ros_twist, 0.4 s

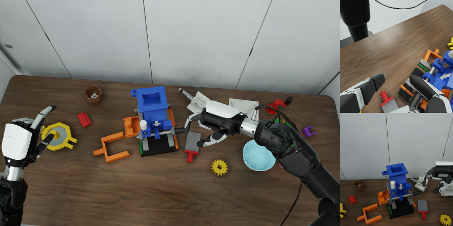R 394 -100 249, -45 54 -71, 60 77 20, 36, tips -6 128 181, -7 183 178, -16 123 108, -30 128 112, -51 130 118. L 405 319 247, 66 -47 -59, 54 -26 80, 93, tips 55 103 169, 52 219 159, 39 129 100, 54 131 101, 76 130 103. Camera 102 -56 1005, 44 4 -90, 8 -100 0

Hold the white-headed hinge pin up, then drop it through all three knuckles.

right_twist: {linear: {x: 0.009, y: 0.095, z: 0.043}, angular: {x: -0.19, y: -0.60, z: 0.21}}
right_gripper: {position: 0.037}
right_thumb: {thumb_x: 0.000, thumb_y: 0.000, thumb_z: 0.000}
right_index: {index_x: 0.000, index_y: 0.000, index_z: 0.000}
right_middle: {middle_x: 0.000, middle_y: 0.000, middle_z: 0.000}
right_ring: {ring_x: 0.000, ring_y: 0.000, ring_z: 0.000}
right_little: {little_x: 0.000, little_y: 0.000, little_z: 0.000}
left_twist: {linear: {x: 0.000, y: 0.000, z: 0.000}, angular: {x: 0.00, y: 0.00, z: 0.00}}
left_gripper: {position: 0.096}
left_thumb: {thumb_x: 0.000, thumb_y: 0.000, thumb_z: 0.000}
left_index: {index_x: 0.000, index_y: 0.000, index_z: 0.000}
left_middle: {middle_x: 0.000, middle_y: 0.000, middle_z: 0.000}
left_ring: {ring_x: 0.000, ring_y: 0.000, ring_z: 0.000}
left_little: {little_x: 0.000, little_y: 0.000, little_z: 0.000}
